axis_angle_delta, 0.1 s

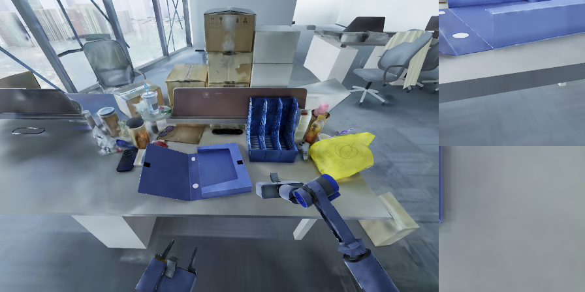R 662 -210 112, 67 3 -74, 6 -100 1, 82. L 431 126 79, 95 -30 -9, -30 -95 0, 82. Base. Camera 214 0 741, 74 0 -67, 0 -100 0

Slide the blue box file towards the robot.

right position: 0.0 0.0 0.0
left rotation: 0.08 0.72 0.69 0.2
base: 1.0 0.1 0.6
